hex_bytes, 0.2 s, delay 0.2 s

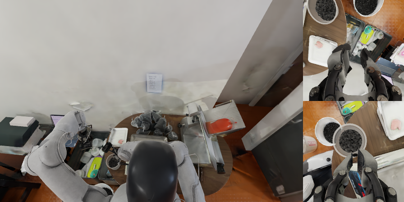R -248 1006 390, -51 83 23, 42 0 91, 9. L -434 917 428, 10 96 -25, -92 0 -38, 18. Camera 1214, 2 72 69, 100 -2 0

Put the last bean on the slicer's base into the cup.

7EC79D90E80F7F880DFFF800800800800800800D72
